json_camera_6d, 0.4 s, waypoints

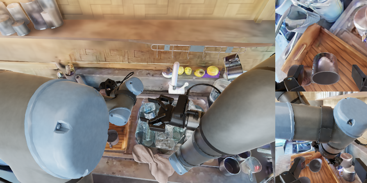R 27 70 663, -91 -18 37, 36 -77 52, 87. L -202 97 852, -63 39 67, 67 -16 72, 79. Camera 870, -5 -58 -82
{"right": {"position": [0.027, 0.070, 0.663], "rotation": [-0.191, -0.608, -0.771, 0.359, -0.774, 0.522], "gripper": 0.087}, "left": {"position": [-0.202, 0.097, 0.852], "rotation": [-0.391, -0.907, 0.158, 0.670, -0.163, 0.725], "gripper": 0.079}}

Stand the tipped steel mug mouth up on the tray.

{"right": {"position": [0.026, 0.070, 0.663], "rotation": [-0.191, -0.608, -0.771, 0.359, -0.774, 0.521], "gripper": 0.088}, "left": {"position": [-0.232, 0.160, 0.894], "rotation": [-0.392, -0.907, 0.157, 0.668, -0.163, 0.726], "gripper": 0.079}}
